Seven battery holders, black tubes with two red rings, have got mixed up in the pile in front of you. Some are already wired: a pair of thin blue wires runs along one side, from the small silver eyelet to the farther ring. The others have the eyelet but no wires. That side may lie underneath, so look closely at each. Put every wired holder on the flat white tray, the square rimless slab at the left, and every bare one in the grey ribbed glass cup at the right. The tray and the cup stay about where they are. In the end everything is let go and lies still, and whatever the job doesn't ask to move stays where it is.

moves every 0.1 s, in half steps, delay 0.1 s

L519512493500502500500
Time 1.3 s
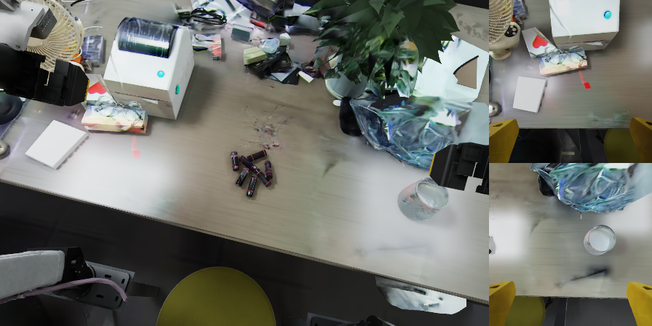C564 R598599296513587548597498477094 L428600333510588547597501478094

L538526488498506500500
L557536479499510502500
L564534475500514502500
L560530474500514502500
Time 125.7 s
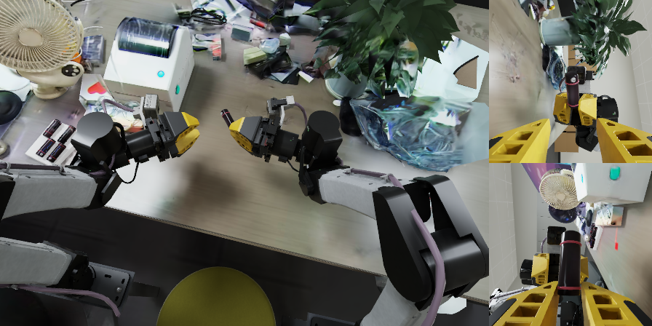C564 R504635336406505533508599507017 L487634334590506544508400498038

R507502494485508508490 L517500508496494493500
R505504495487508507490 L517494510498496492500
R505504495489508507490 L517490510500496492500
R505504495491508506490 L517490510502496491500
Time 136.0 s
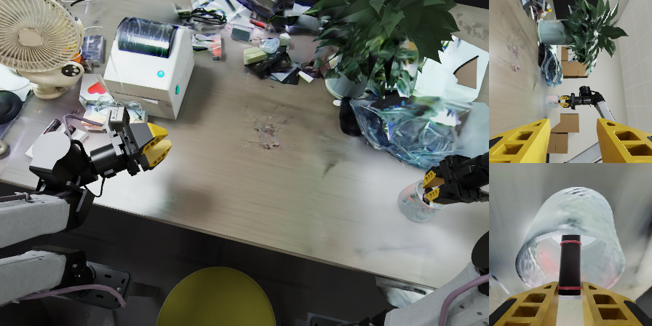C564 R619654308478598500493499400017 L472631326589501546501400501038

hold
hold
R498500500498500500514
R498500500500500500508
hold
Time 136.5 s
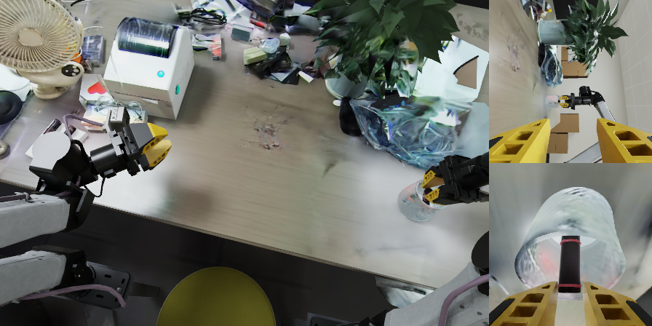C564 R619654308478598500493498400023 L472631326589501546501400501038

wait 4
R500486502503500497500
R503472503509500496500
R504440507518500489500
R504406509529500482500
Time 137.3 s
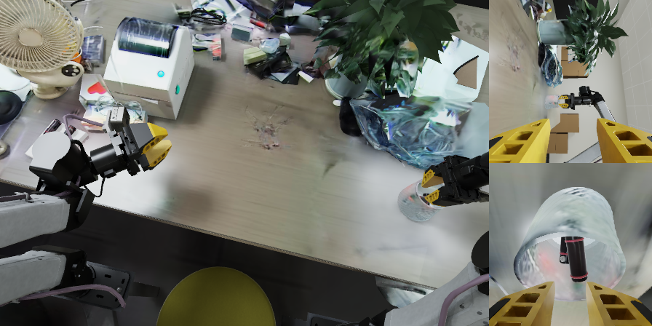C564 R619654308478598500493499400025 L472631326589501546501400501038

R507368511536500478515
R505348511540500477515
R505388511529500484507
R502428510520500491500
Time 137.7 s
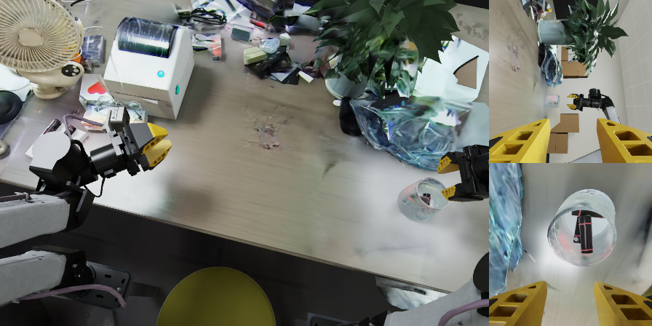C564 R620641309487598512493511401039 L472631326589501546501400501038

R500460506511500495500
R499468504510500498500
R500470502508500498500
R500470500508500498500
R501470504510500498500
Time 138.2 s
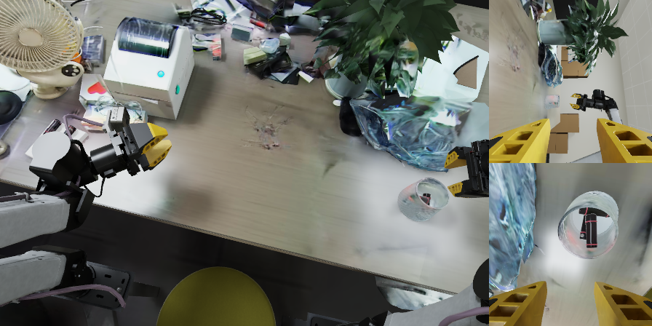C564 R621635310490598517493517402039 L472631326589501546501400501038

R499474504508498498500
R499482502
R500494500
hold
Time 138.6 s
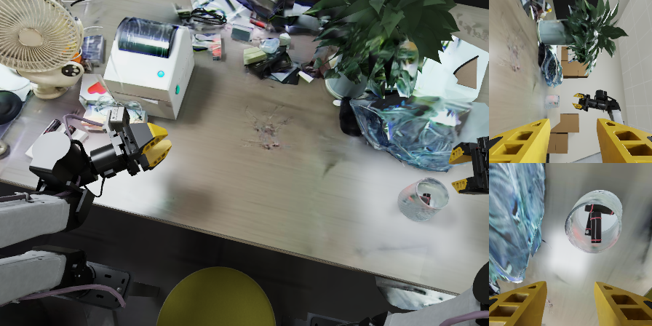C564 R620632310491597521494520402039 L472631326589501546501400501038

hold
hold
hold
hold
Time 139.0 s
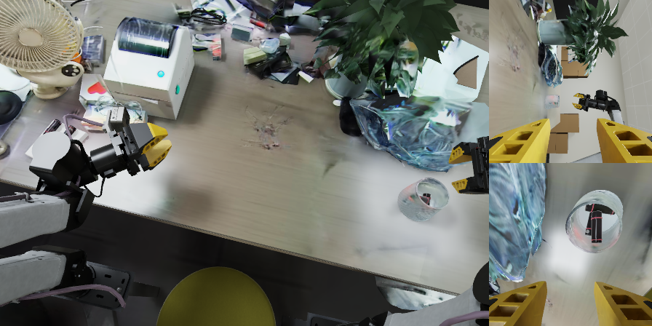C564 R620632310491597521495521402039 L472631326589501546501400501038

hold
hold
hold
hold
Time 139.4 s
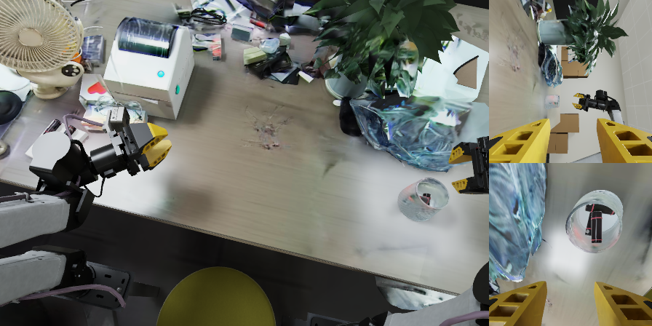C564 R620632310491597521495521402039 L472631326589501546501400501038

hold
hold
hold
hold
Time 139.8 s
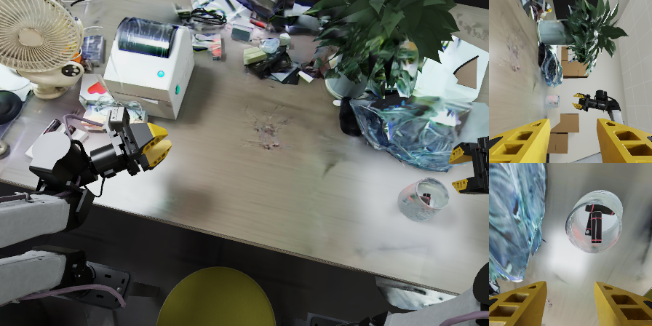C564 R620632310491597521495521402039 L472631326589501546501400501038

done
